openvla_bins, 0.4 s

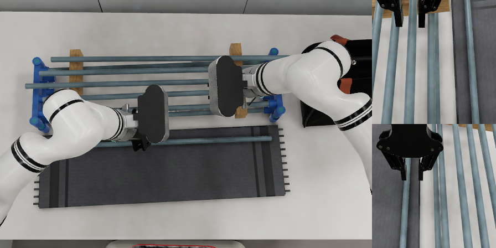R 61 -73 863, -41 2 91, -4 -100 1, 20. L -83 17 884, 26 8 96, 4 99 -10, 21. Camera 981, 2 -25 -97

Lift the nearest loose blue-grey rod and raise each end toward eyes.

111 129 129 128 128 128 81 104 73 114 144 143 126 82
